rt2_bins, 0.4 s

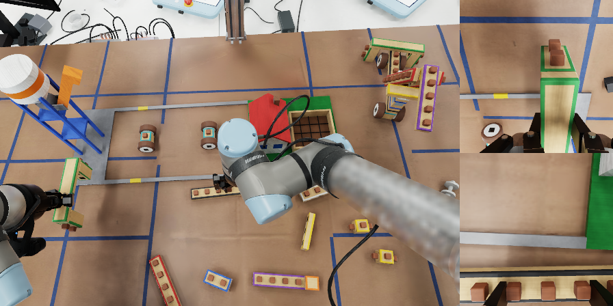R 444 -8 22, -1 0 -100, 9 -100 0, 77. L 380 406 172, 34 4 -94, -3 100 3, 31. Camera 192 -19 828, 41 5 -91, 0 -100 -5

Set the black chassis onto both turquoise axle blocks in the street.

0 140 142 146 128 128 128 147 128 128 128 128 128 128 254
